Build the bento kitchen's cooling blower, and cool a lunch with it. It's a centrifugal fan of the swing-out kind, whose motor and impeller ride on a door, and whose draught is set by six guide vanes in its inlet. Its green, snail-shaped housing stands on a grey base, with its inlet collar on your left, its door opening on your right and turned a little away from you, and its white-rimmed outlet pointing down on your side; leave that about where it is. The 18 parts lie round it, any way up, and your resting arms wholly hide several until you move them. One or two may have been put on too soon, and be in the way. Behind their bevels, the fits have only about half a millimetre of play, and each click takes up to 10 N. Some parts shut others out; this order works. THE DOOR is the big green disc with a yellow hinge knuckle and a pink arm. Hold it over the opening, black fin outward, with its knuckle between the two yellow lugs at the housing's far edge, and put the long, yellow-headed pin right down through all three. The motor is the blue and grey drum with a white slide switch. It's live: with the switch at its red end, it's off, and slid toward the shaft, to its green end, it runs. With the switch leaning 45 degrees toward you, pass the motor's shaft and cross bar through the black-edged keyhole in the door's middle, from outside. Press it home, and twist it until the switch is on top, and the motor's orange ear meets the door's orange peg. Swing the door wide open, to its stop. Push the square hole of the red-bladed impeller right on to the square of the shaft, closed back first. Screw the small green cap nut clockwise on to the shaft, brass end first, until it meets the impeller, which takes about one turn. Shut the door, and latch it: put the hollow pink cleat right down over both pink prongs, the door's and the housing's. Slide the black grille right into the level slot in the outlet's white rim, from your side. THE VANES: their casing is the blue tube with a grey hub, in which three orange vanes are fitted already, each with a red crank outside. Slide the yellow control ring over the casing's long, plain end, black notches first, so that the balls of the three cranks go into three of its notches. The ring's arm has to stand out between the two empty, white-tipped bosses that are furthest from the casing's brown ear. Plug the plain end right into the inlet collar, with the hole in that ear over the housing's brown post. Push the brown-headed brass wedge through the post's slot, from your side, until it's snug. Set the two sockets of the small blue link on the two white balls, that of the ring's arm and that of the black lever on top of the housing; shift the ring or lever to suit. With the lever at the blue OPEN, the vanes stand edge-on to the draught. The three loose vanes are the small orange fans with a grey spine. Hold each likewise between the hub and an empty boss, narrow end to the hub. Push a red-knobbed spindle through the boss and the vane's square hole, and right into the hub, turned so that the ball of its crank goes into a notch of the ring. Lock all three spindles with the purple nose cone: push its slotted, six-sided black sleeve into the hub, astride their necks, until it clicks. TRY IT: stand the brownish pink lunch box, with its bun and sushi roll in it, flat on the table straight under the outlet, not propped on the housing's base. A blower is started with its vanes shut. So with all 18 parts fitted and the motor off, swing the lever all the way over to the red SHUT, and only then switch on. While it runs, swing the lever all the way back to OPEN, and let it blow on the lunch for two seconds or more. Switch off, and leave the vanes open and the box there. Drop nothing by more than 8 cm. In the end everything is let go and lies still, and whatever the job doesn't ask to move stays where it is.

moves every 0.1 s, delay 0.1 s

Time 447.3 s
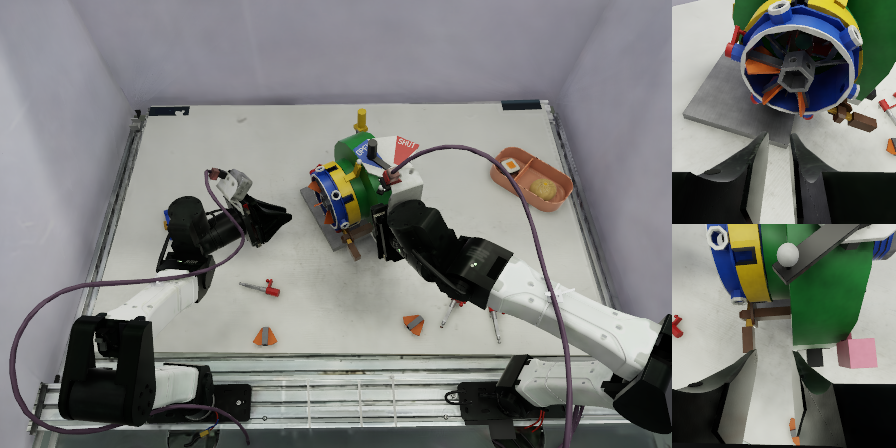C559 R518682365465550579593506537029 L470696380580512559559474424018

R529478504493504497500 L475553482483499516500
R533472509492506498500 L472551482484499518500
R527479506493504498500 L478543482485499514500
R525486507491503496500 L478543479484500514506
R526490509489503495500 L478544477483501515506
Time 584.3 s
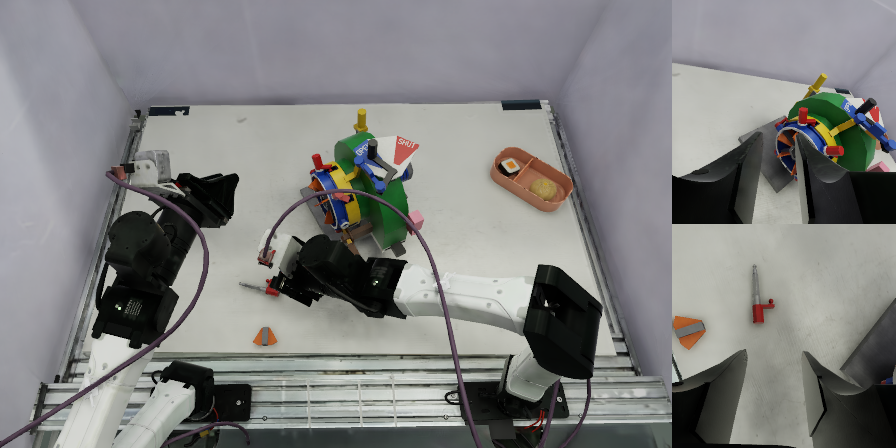C559 R473703349428556542536478591046 L451648369527497596587457474027

R485517484490489491500 L481495484495490492500
R486519481489489489507 L488499491496493495500
R489522477488488487507 L495505500495496497500
R486525472487486485506 L497511505495497499500
R487530466486485483500 L499509504496498500500
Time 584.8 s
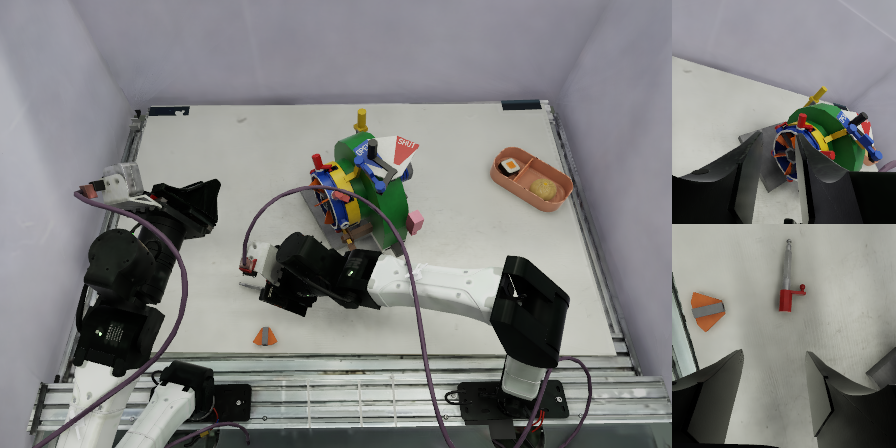C559 R469712345435571526522485596052 L446644362519496598585450482027

R490530462487486484500 L499507504496499500500
R490526462488487486500 L500507504497499500500
R491519465490488489500 L500505504
R492511474493491493500 L500502503
R491509480495493496500
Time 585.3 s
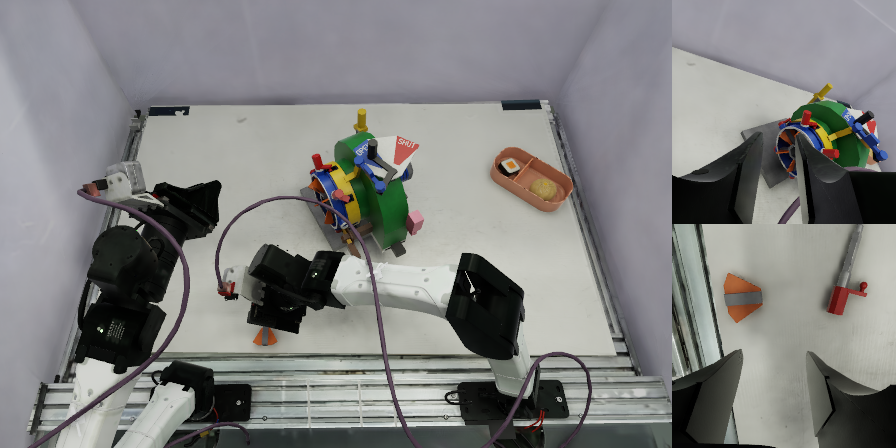C559 R466723336447585508508495600053 L445646363518500598585449485027

R490508485496495498500
R488507487497496500500
R487507488497496500500
R487506487498496501500
R485504488498497501500
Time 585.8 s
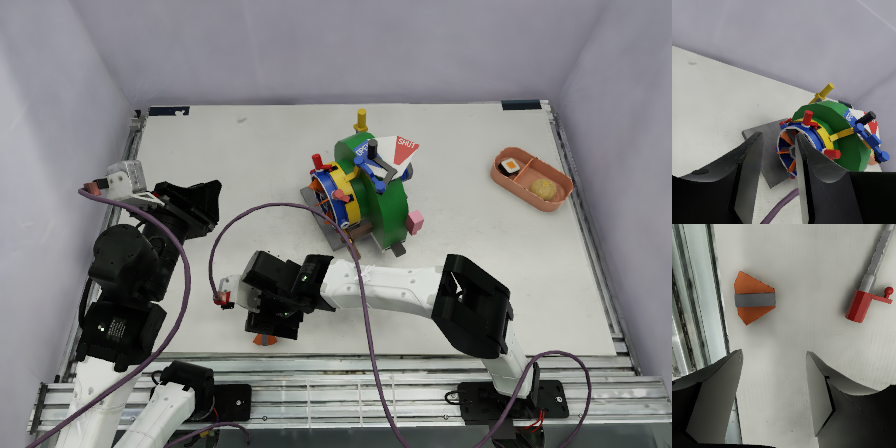C559 R465727334451587504505498600053 L445647364517500599585449485027

R485505488498497501500
R485502489498497502500
R489501491498497502500
R490499491498498502500
R490497492498498502500
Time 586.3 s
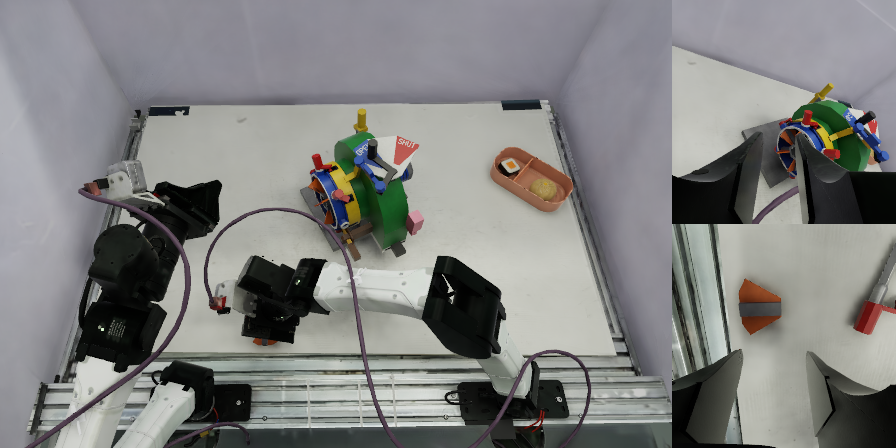C559 R464729333453588503503498600053 L445647364517500598585449485027

R490497491499498502500
R491498491498498502500
R493499492498498502500
R495500494
R497500498
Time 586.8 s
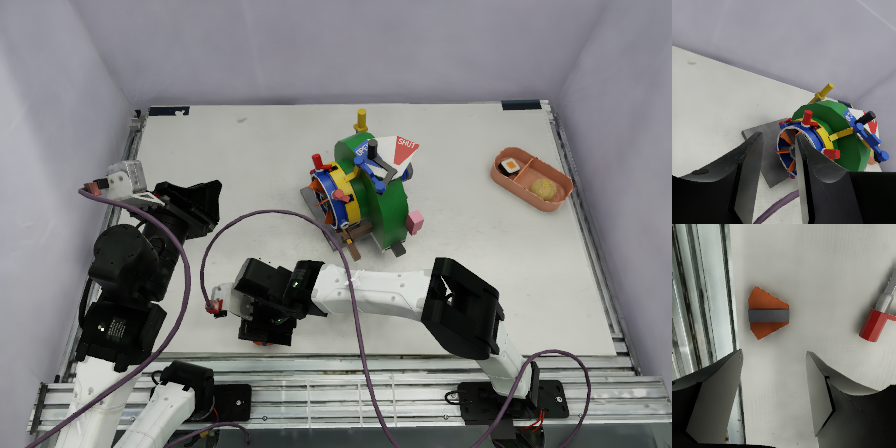C559 R462729331452587501501499600053 L445647364517500598585449485027

R497499500
R497498501
R498498501
R498499501
hold
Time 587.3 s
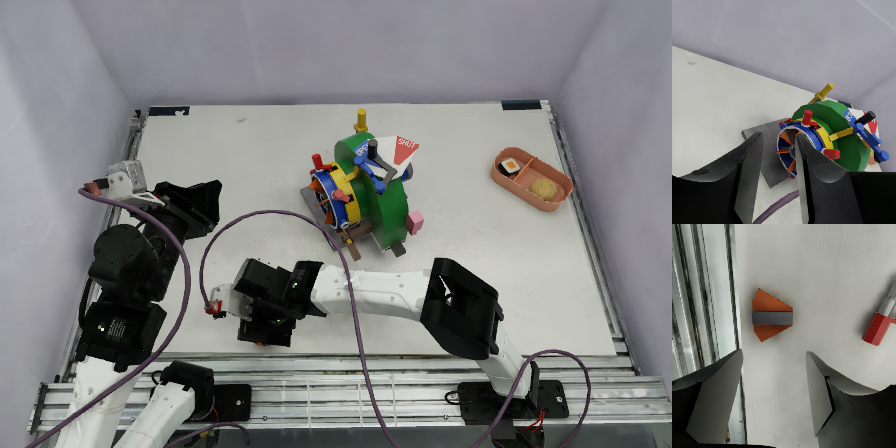C559 R461729330451587500501500600053 L445647364517500598585449485027

hold
hold
hold
hold
hold
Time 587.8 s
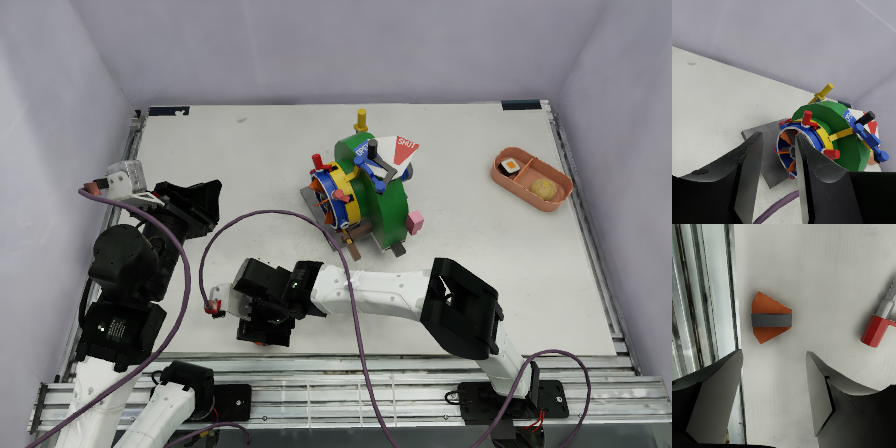C559 R461729331450587501501500600053 L445646364517500598585449485027

R498505500
R494510499500499500500
R491515498
R490517497
R491511497
R491506498501499501500
R491503500
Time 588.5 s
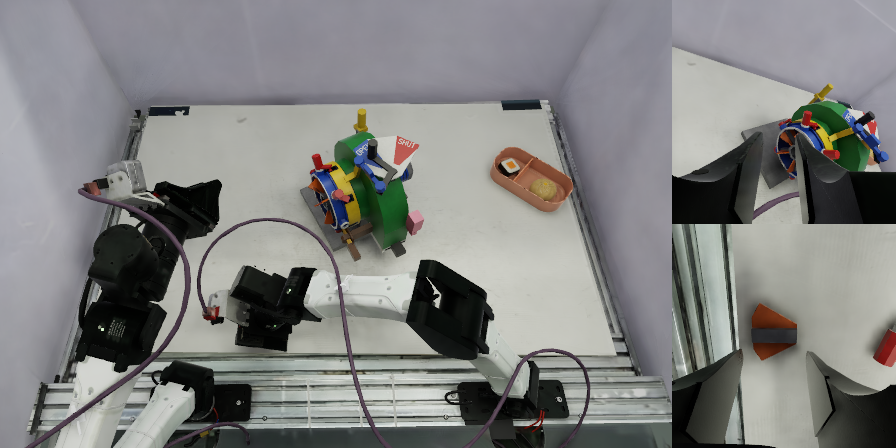C559 R459735330452588500500500600053 L445646364517500598585449485027

R491504500501499501500
R493506500
R495507499
R495507499
R496504500
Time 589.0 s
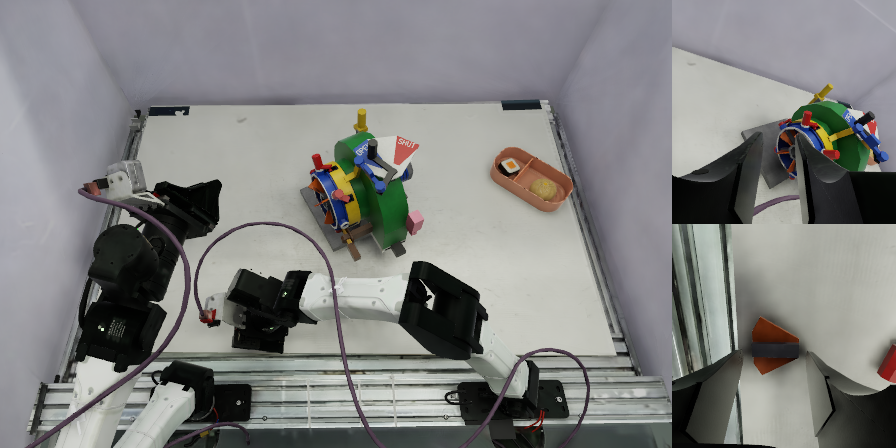C559 R457737329451587499499500600053 L445646364517499598585449485027

R496502501
R497500501
R498499501
R498499501
hold
hold
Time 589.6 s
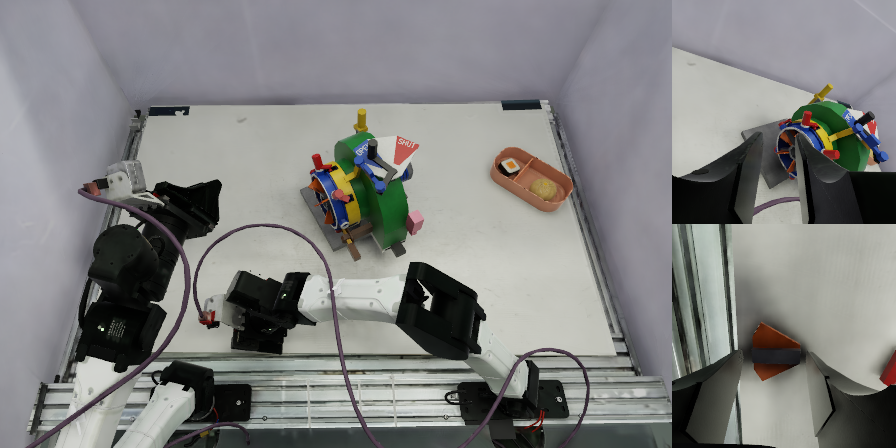C559 R456738329451587499499500600053 L445646364517499598585449485027

hold
hold
hold
R501501500500500499460
R501500500500500499460
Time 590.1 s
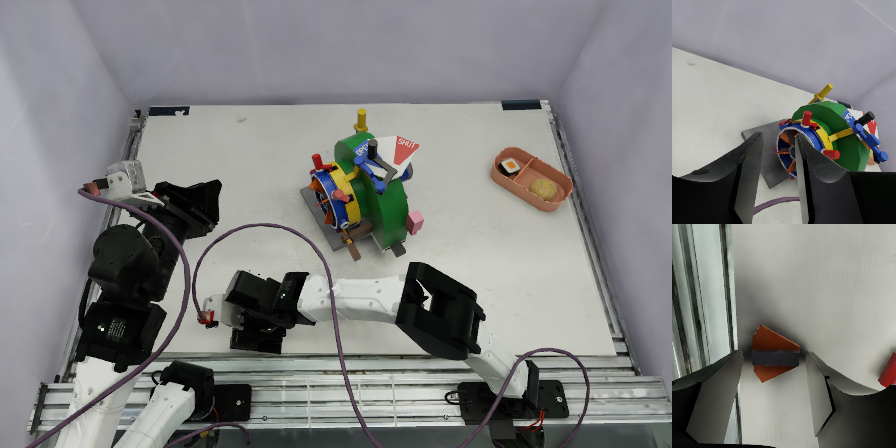C559 R456738329451587499499500600047 L445646364517499598585449485027

R501501500500500499460
R502501500500500499465
R503501500500500499465
R503501500500500499465
R504502499499499498490
R505502499
R504490499
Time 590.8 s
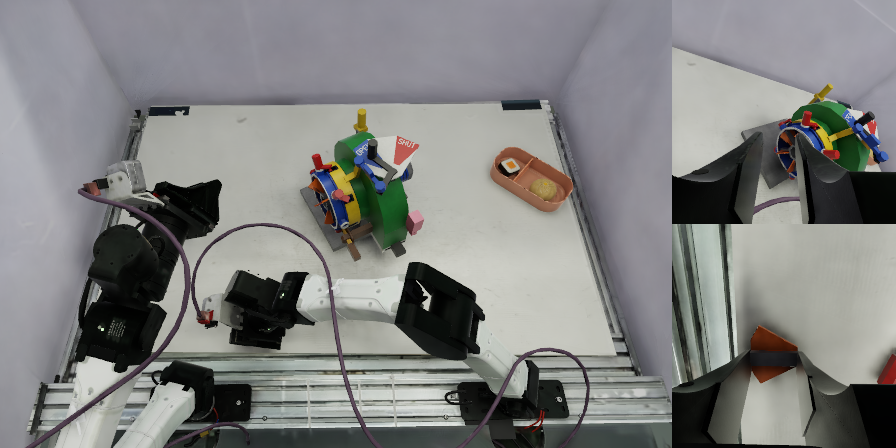C559 R456738329451587499499500600036 L445646364517499598585449485027

R502479500500500499490
R501479500
R501483500
R503490500
R503492499
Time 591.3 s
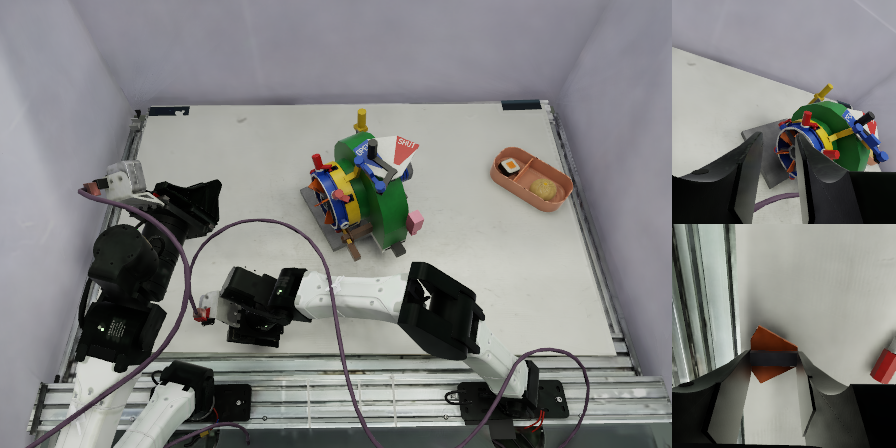C559 R455734329452588499499500600036 L445646364517499598585449485027

R502491500
R501491500
R500491500
R499491500
R499491501
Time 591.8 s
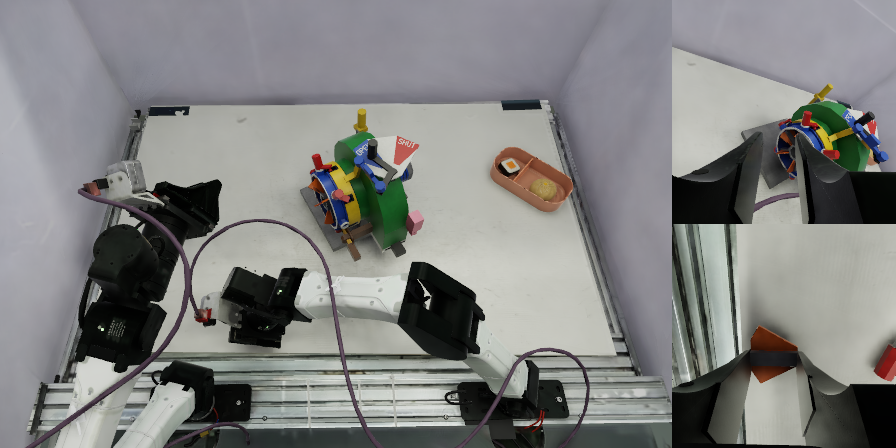C559 R456735329453588499499501600036 L445646364517499598585449485027

R499491501
R498492501
R499495501
hold
hold
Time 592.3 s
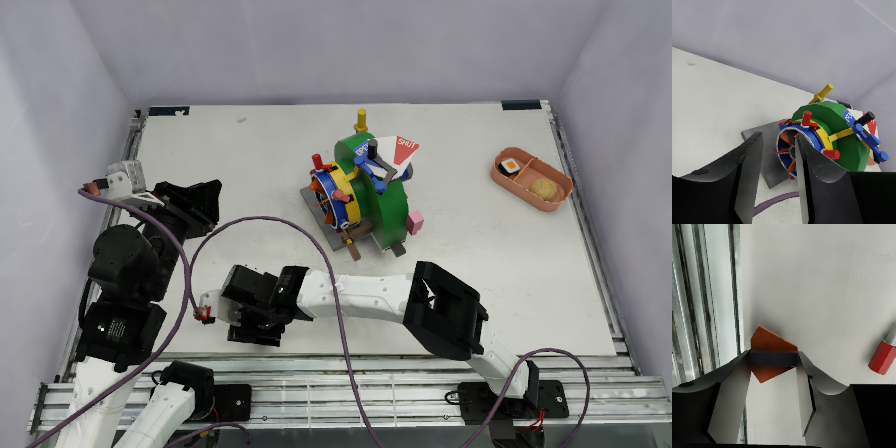C559 R456732329451587499499500600036 L445646364517499598585449485027

hold
hold
R500502500
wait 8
R501494504498508502490
R501486509495516503490
R502477514493523505490
R503468518492527508490
R504460524492530510490
R505458525491531510490
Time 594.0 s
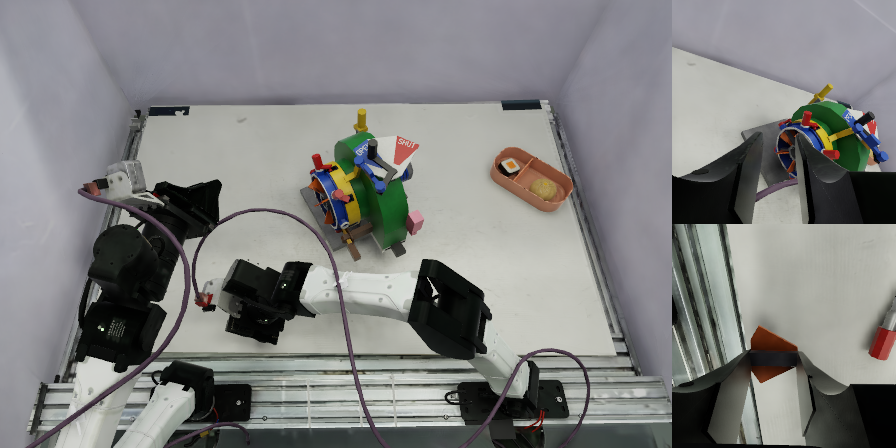C559 R456728331449586502515506599036 L445646364517499598585449485027

R506461524490531510490
R506467522489531510490
R507468521489531510490
R508467521489530510490
R508466521489530511490
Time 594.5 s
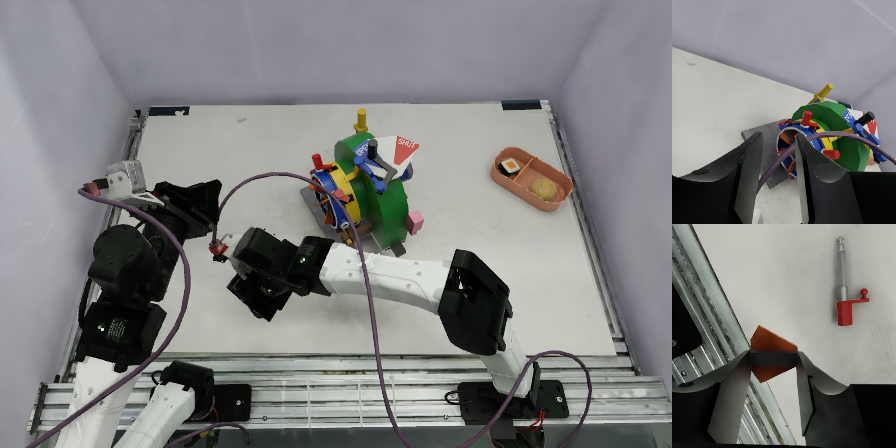C559 R457714339442580513545519587036 L445646364517499598585449485027

R509467521489529511490
R510468522489529511490
R511468522489528511490
R512468521489528512490
R512468521489528512490
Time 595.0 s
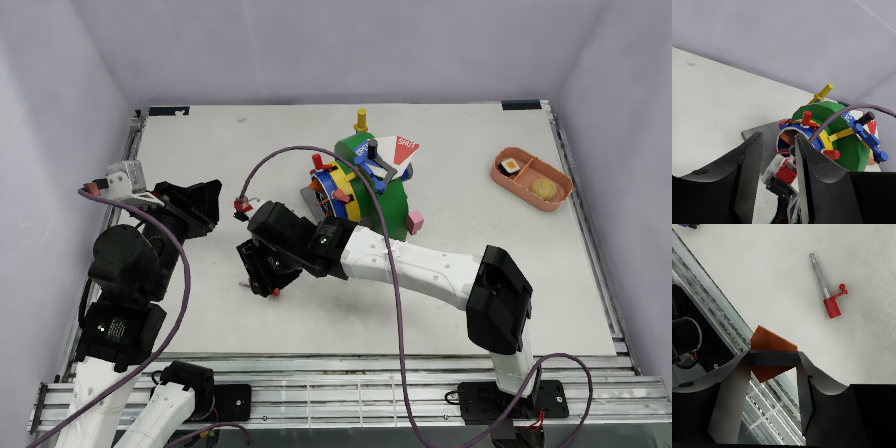C559 R460701346437574523566535567036 L445646364517499598585449485027

R513468521489528513490
R514469521488527513490
R515470521488527514490
R516471522488527514490
R517471521488526514490
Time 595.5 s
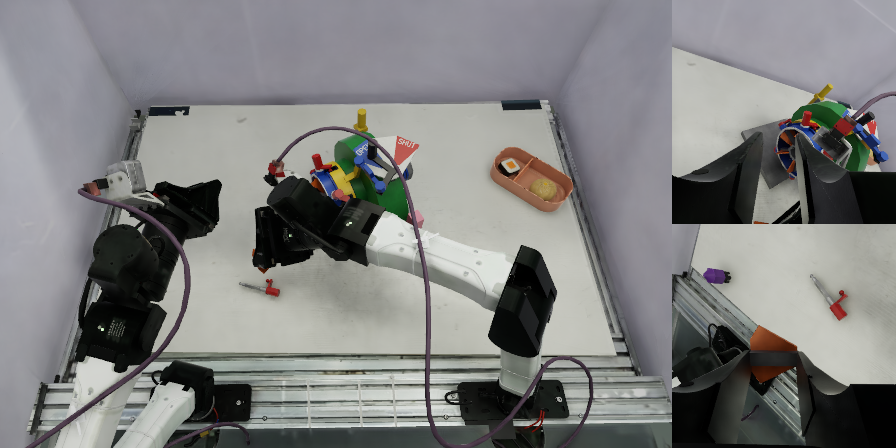C559 R463687352434567533574553541036 L445646364517499598585449485027

R517472521488526514490
R518473521488525515490 L505502503500496500500
R518473521488525515490 L511503507501492499500
R520473521487525516490 L522508503501491499500
R520473521488525516490 L526515502500489499500
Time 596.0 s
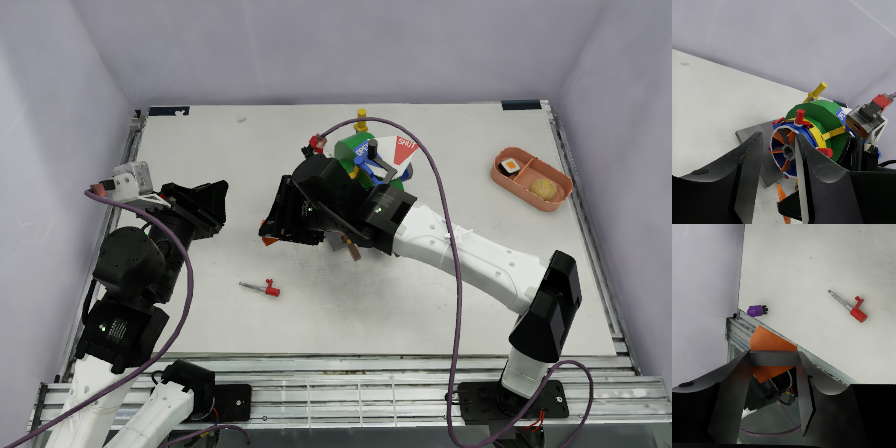C559 R468674358433560543570570513036 L450645363519498598584448482027

R515484516490519512490 L513520504498488500500
R516485515491518512490 L510524499497488501500
R516485515490518512490 L510524494497488502500
R514489515492516510490 L511522492497491502500
R516486515493515510490 L517523486497494502500
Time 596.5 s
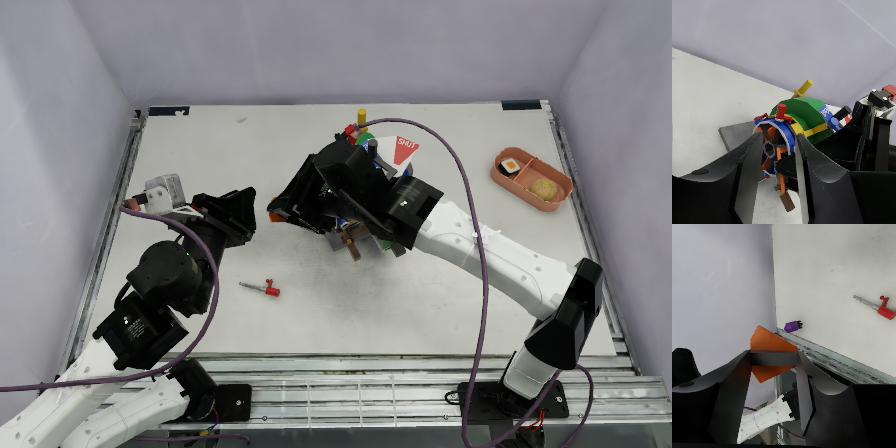C559 R473664363433554551559581492036 L461647359517496598582446484027

R516486514495513509490 L514524487497494503500
R516486513495513509490 L517526484497495503500
R513492512496510506490 L513524490497496504500
R509499509497507504490 L511523499497495505500
R505505507498505501490 L512522506498496506500
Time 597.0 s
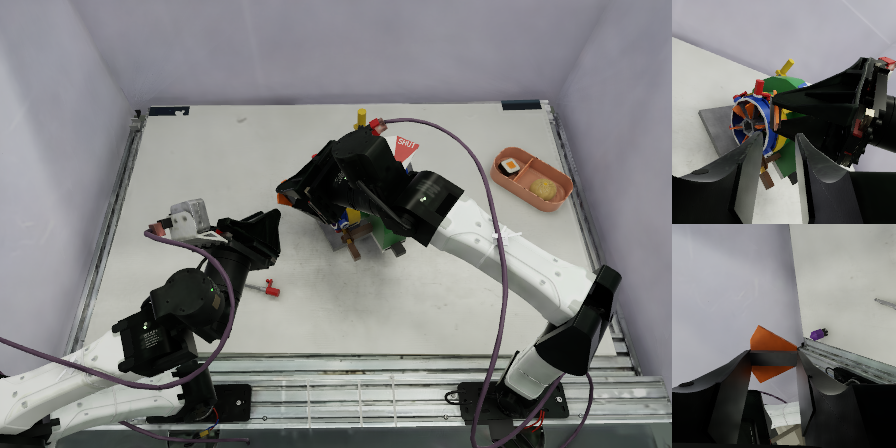C559 R477657365434549556548586482036 L469650352519496598580443483027

R504507507498504500490 L516523506498499507500
R504507506499504500490 L518524505498501507500
R504507506499504500490 L517522503498502507500
R504507506499503500490 L512520505498502507500
R502503505 L509520507498501507500
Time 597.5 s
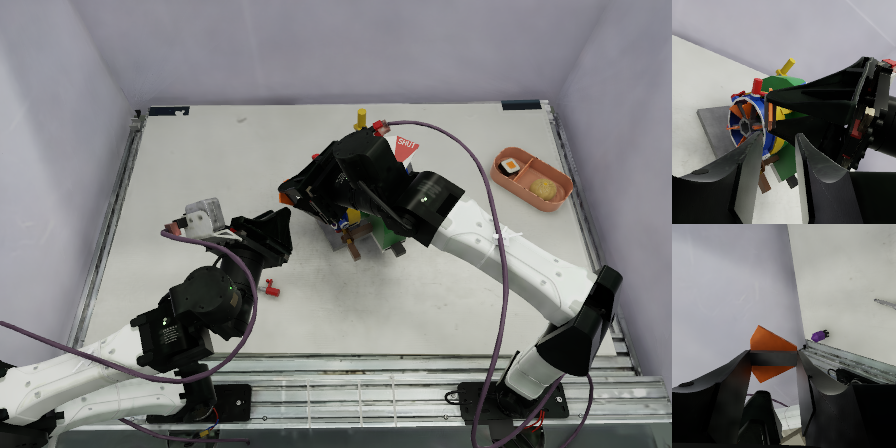C559 R478659366435550557548585479036 L473651353517497599581443485027

R501498504 L506520510497501508500
R499496501 L505520511497500508500
R498496500 L504520512497500508500
R499497500 L504518508498501507500
L504516505498501506500
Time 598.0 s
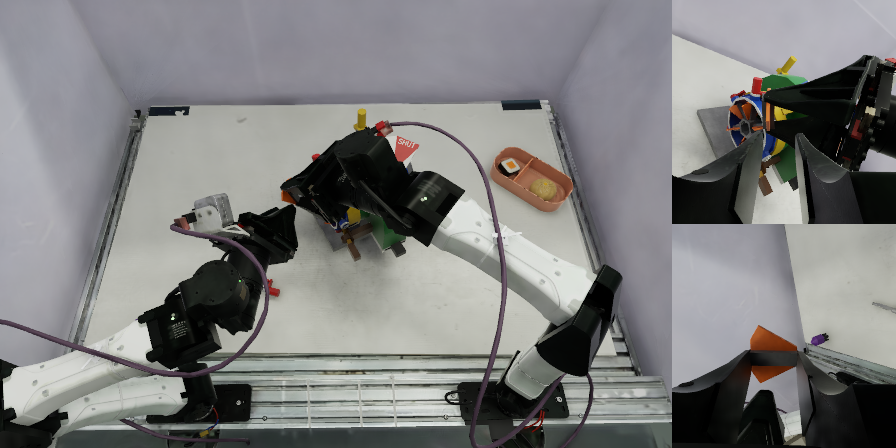C559 R479659367436550558547585478036 L474653356517498599582445485027

L503515503498501505500
L502515503498500505500
L502516503498500506500
L502516503498500506500
L501515503498500506500
L501513503498500505500
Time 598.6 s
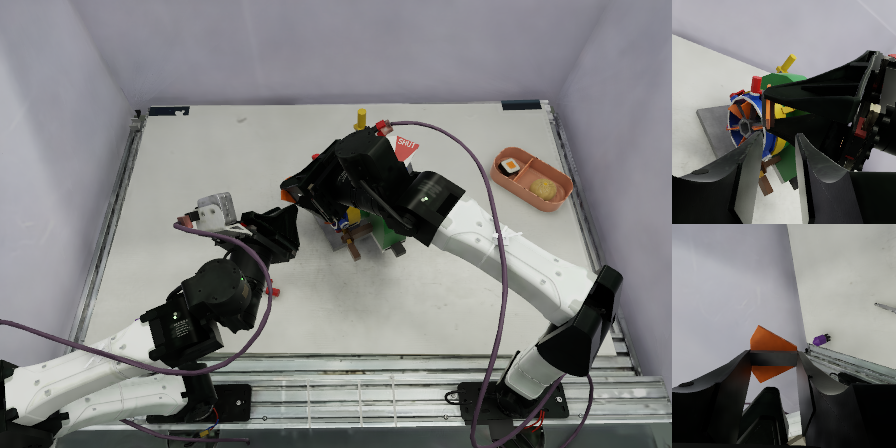C559 R478658367436550558546586478036 L475654356518498598582446484027

L500509502499500504500
L500505500
L499504500
hold
hold
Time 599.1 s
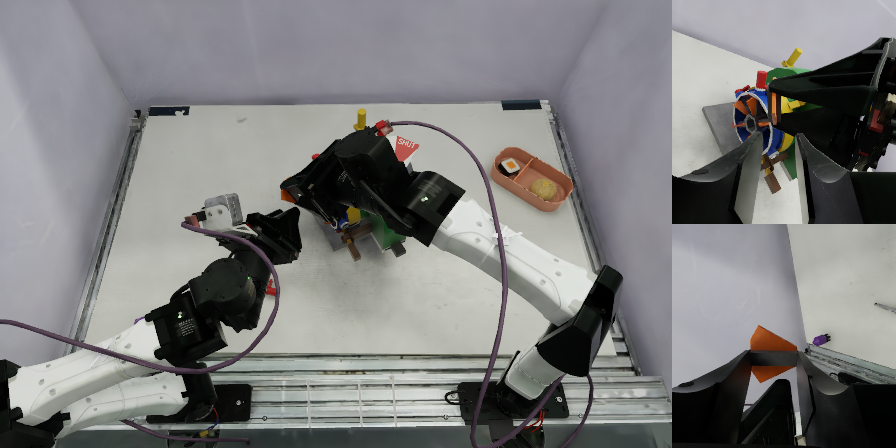C559 R478658367436550558546586478036 L476656357518500598584448485027

hold
hold
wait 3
L501499505
L503498510
L504499514
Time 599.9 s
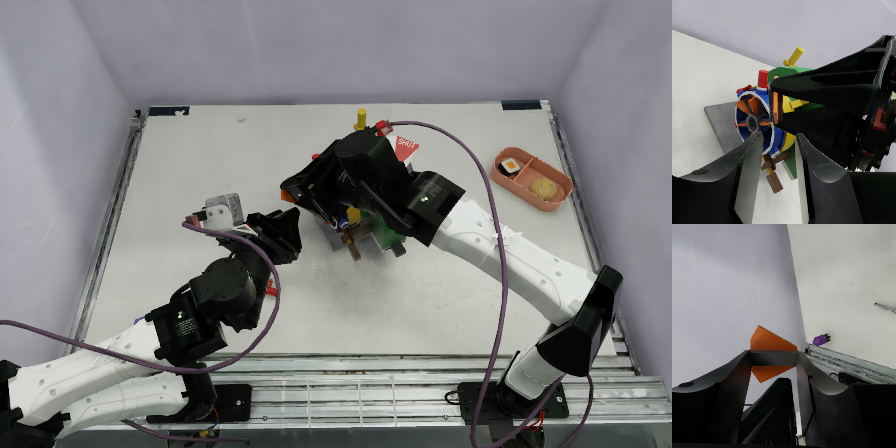C559 R478658367436550558546586478036 L475657357517501599585449486027

L506498514
L507495511
L506490509502502497500
L505488508502501496500
L505488509502501496500
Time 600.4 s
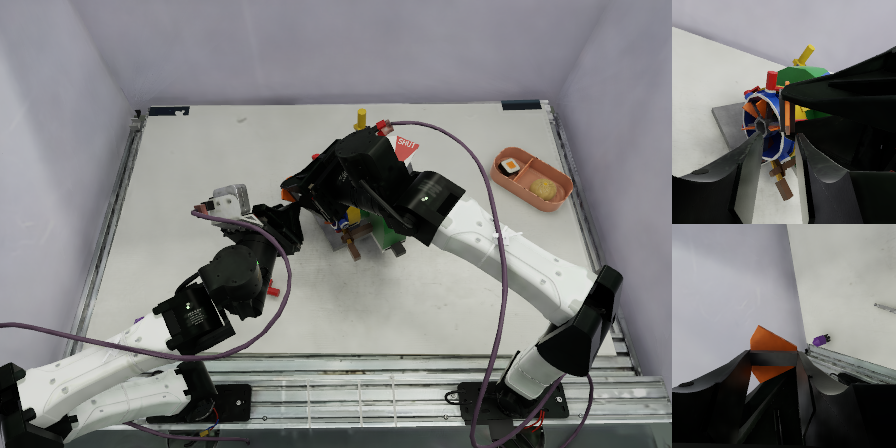C559 R479659368436550559546586478036 L475660362516503599587452488027

R498500498 L505488509502500496500
R498500497 L504487509502500496500
R497500496 L505486506503501496500
R497500496 L504486504503500496500
R497499495 L503485503503500496500
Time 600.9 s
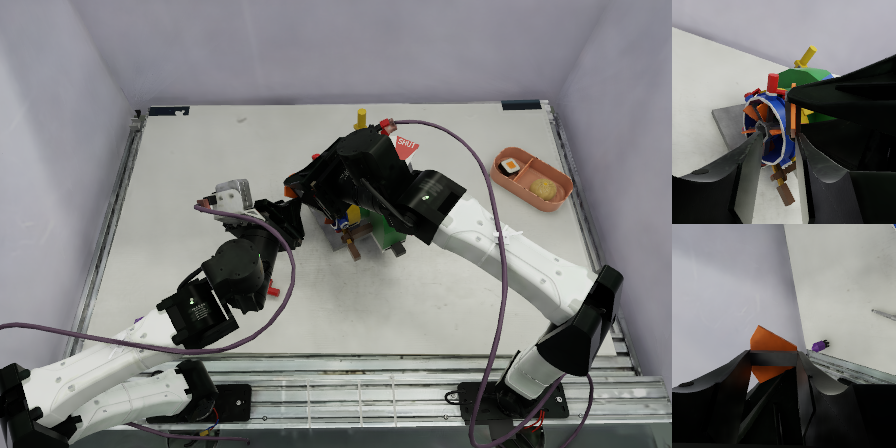C559 R480659369438550561547586478036 L476661364516504599587453488027

R496500495 L503486503502500496500
R497499495 L503486503502500496500
R497499495 L503486503503500496500
R497499495 L503486503503500496500
R496500495 L502486502502500495500
R496500494 L502486502502500495500
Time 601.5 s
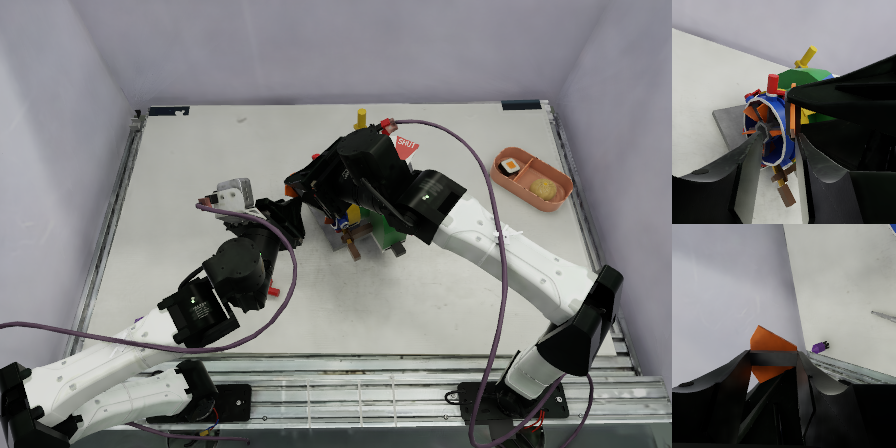C559 R480659370438550561546586477036 L476661365516504599588453488027

R496500494 L502486502502500495500
R496500494499497500490 L502487501502500495500
R496500493499497500490 L502487501502500495500
R496501493498497500490 L502487501502500495500
R496500493499497500490 L500488496502500496500
R496501493499497500490 L498489492502499496500
R496501493498497500490 L497489489502498496500
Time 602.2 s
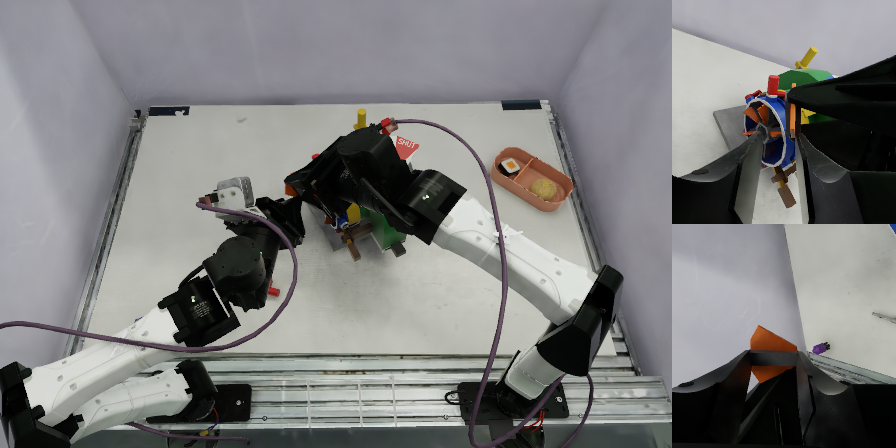C559 R480658370438549562546586478036 L476660365515504599588454488027

R496501493498497500490 L496490488502498496500
R497501494 L498492487501499497500
R498501496 L499492487501501497500
R500500499 L500492487502501496500
R502500502 L503493489502502496500
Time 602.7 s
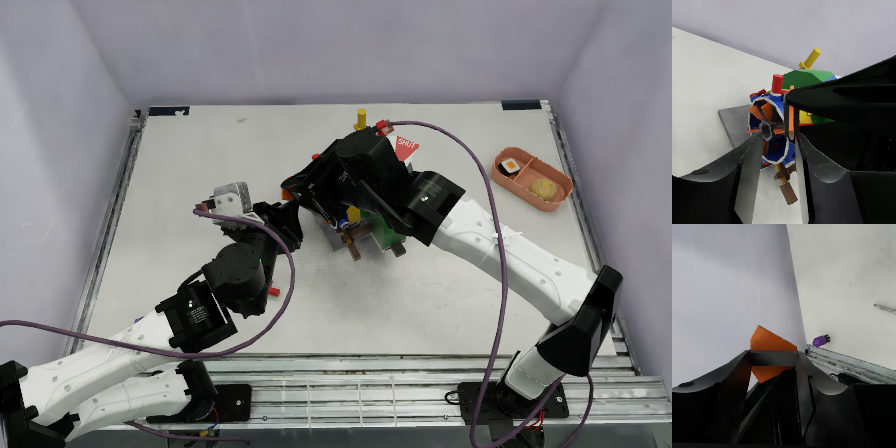C559 R478659367435550558547586478036 L475660362513503599588454490027

R504499508501504500490 L503494492501502496500
R508497516503507500490 L501497495
R508496518504507500490 L499498496
R508496517503507500490 L499498495
R506496514503506500490 L499498496
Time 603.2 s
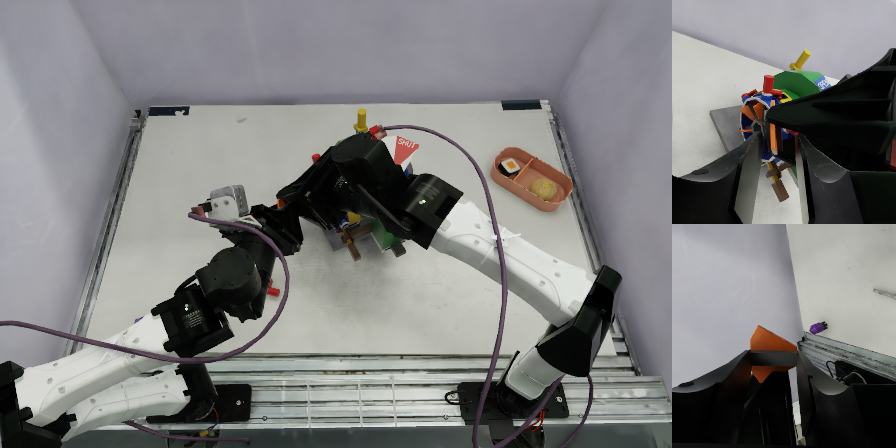C559 R477660364434552554548585478036 L475658361515501599586451487027

R502496508502503501490 L499498496
R500496504 L499499496
R498498501 L499500497
R498498501 L499501498
R498498500 L499502500
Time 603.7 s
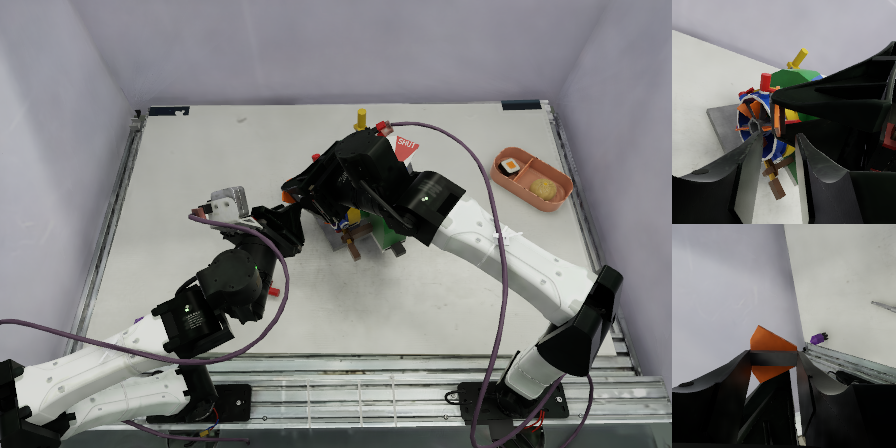C559 R479659367436551558547585478036 L476658360516501599586450487027

L499502500
L500502500
hold
hold
hold
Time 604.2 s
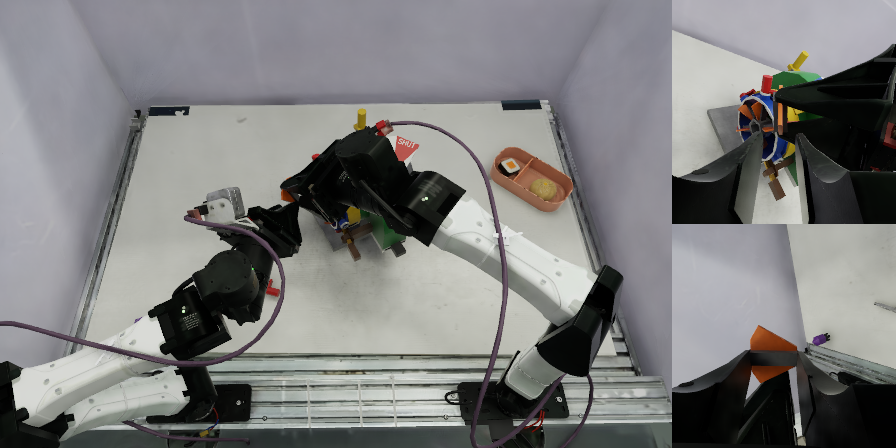C559 R479658367436550558547586478036 L475657360515501599585449487027

hold
L502500503
L504500505500502500500
L504499508
L504498510
L503496510
L503495510
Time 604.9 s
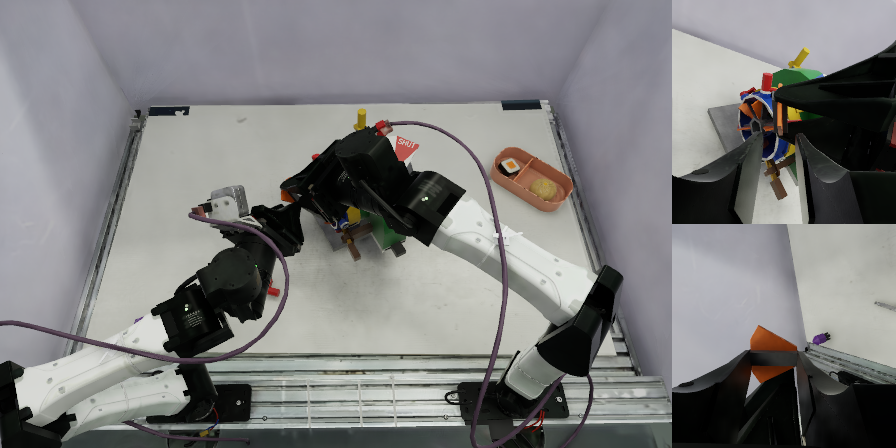C559 R478658367435550558547586478036 L476658361516502599586451487027

L503492509501501497500
L503492509502501497500
L503492509502501497500
L502493509502500497500
L502493508502500497500
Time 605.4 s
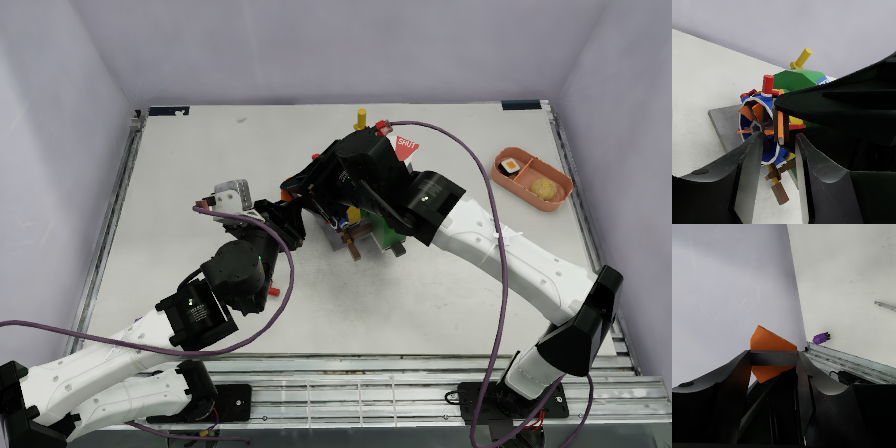C559 R479658367435550558547586478036 L476659363516503599586451488027

L502492506502501497500
L501492504502501497500
L501492504501501497500
L501492503501501497500
L501492503501501497500
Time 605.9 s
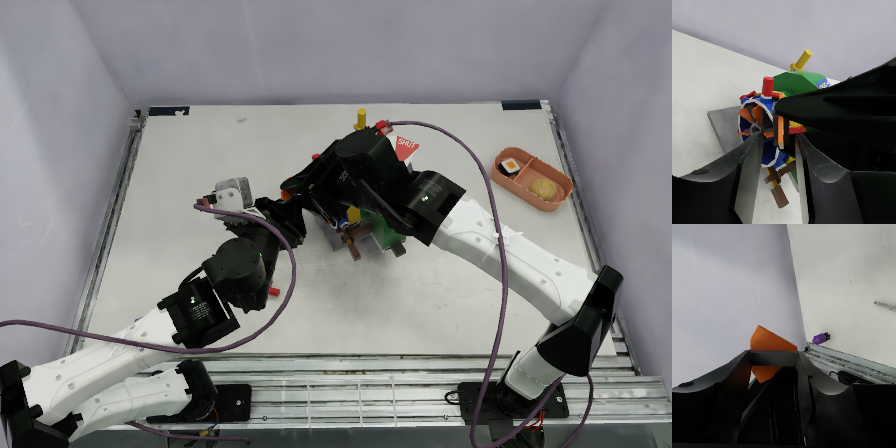C559 R479659367435550558547586478036 L476659364516503599586451488027

L500494503
L500496502
L501497501
L501497500
L500497500
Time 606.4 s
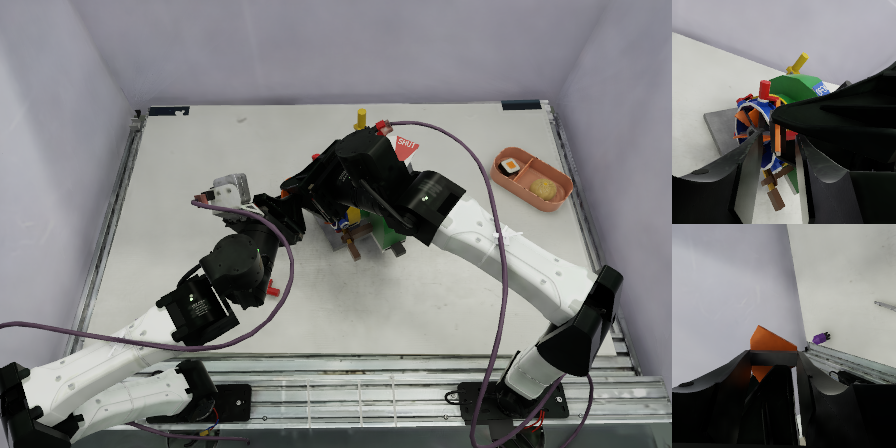C559 R479659367435550558547586478036 L477657365517502599585449487027

hold
hold
hold
L500500500501500500473
L500500500501500500473
L500501500500500501482
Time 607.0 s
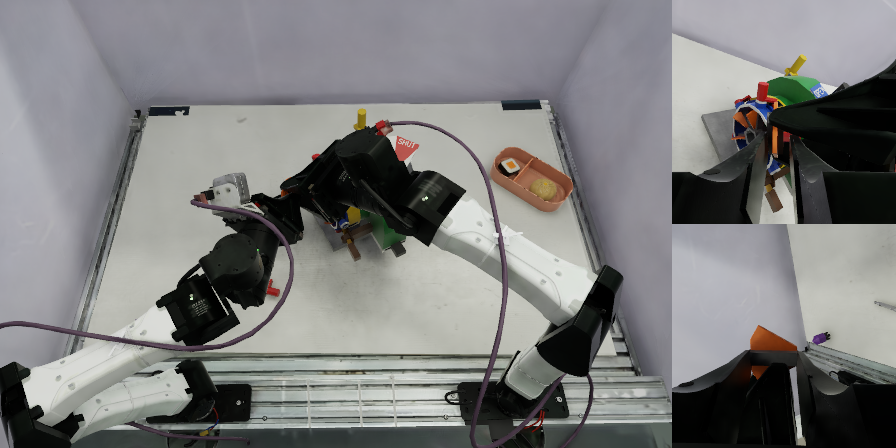C559 R479658367435550558547586478036 L477657365516501599585449487015

L501501499500500500490
L501501499500500500490
L501500499500500500490
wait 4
R500501500500501500515
R500501500500500500515
R500501501500501500514
hold
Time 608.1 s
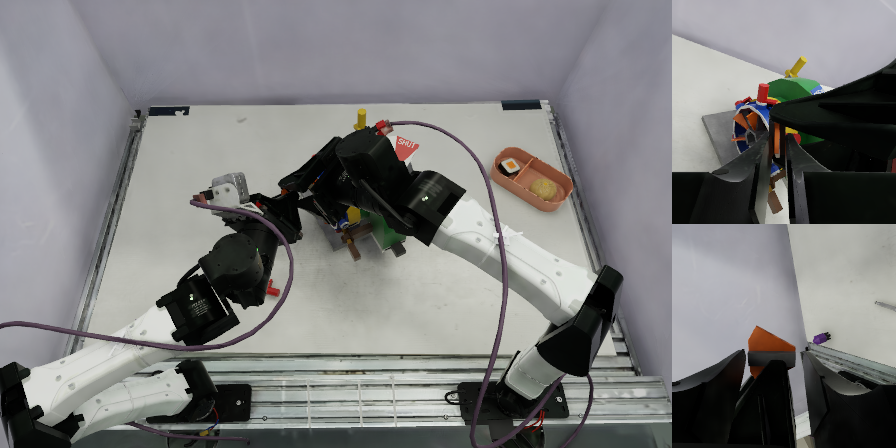C559 R479658367435550558546586478049 L476656365516501599585448487011

L500503500
L499503500
L500503500
L499503500
L500503500
R504498497 L499503500
R507496494 L500503500
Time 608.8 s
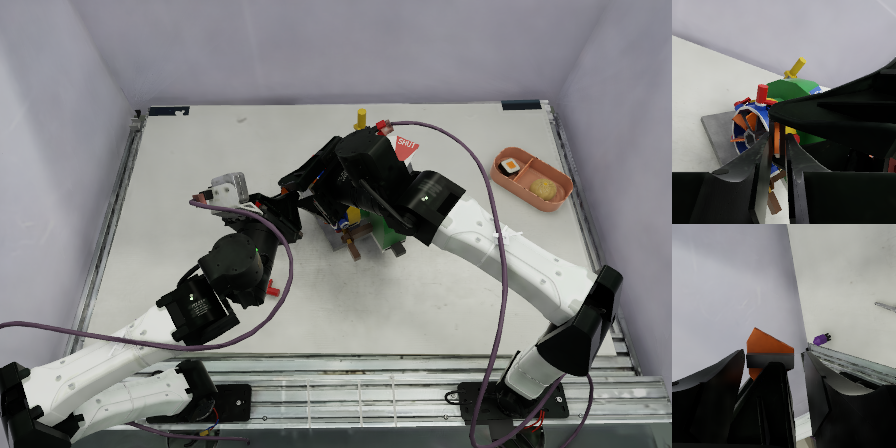C559 R479658367436550558546586478050 L476656365516501599584448487011

R508495493 L500503500
R510494491 L500502500
R511493490 L500502500
R513491488
R514492487
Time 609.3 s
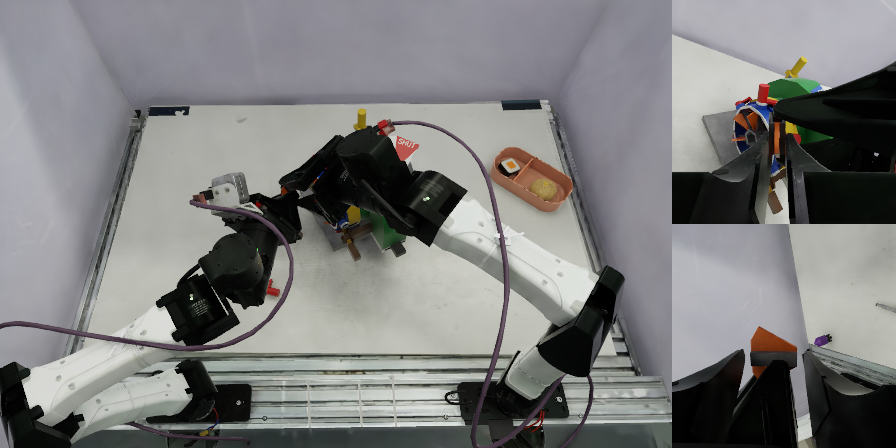C559 R479657367436549559545586478050 L476657365516501599585449487011

R515494486
R514497487
R512500488
R510503490499499497500
R508505491498499497500
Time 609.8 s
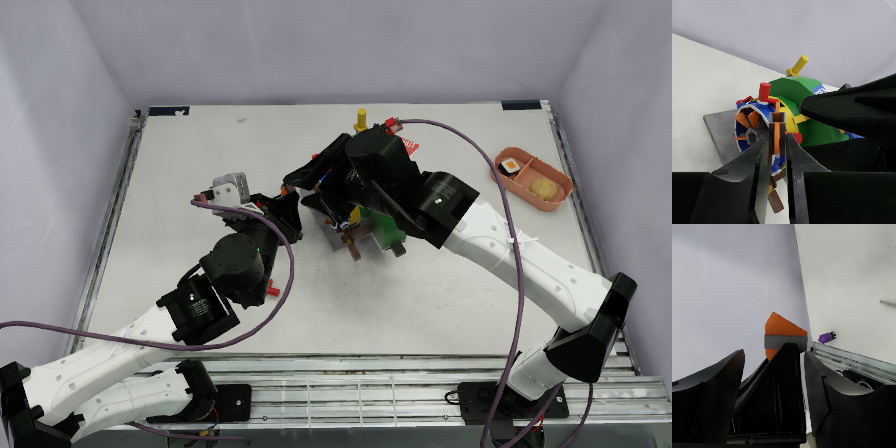C559 R481654366435547560544587479050 L476657365516502599585449487011

R508505492498499497500
R508505492498499497500
R507503493
R505501495
R502500497
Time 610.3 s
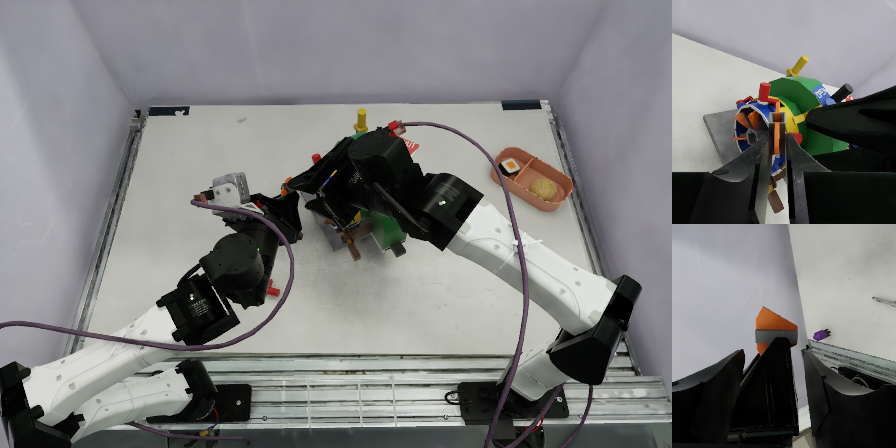C559 R483655364436550559546586478050 L476657365516502599585449487011

hold
R499502500
R498501500
hold
hold
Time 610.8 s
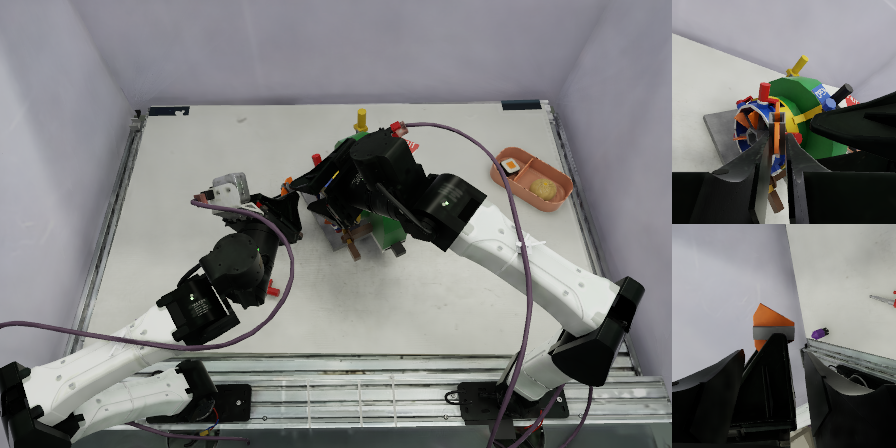C559 R484655363436550558547586477050 L476657365516502599585449487011

hold
R503504492507494498500 L496500493500504505490
R507508483513489495500 L492501486500507509490
R512513475518484493500 L486499488502512515490
R513507472522482494500 L481496493505515520490
R511505474525481496500 L481498500507517524490
R509509476525480495500 L483503505508518528490
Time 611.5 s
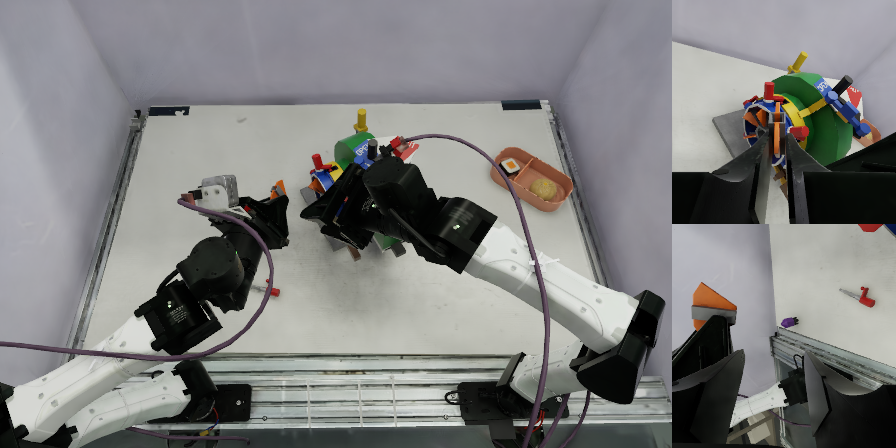C559 R489664355433550555557582495050 L471654363522500597588457480011

R504513480525481495494 L493509504508520530490
R501515484525481495494 L498511502509522531490
R498516487526482496493 L501510499511522530490
R496515489526482497500 L502510498512521529490
R493514491527483498495 L503513498513521528490
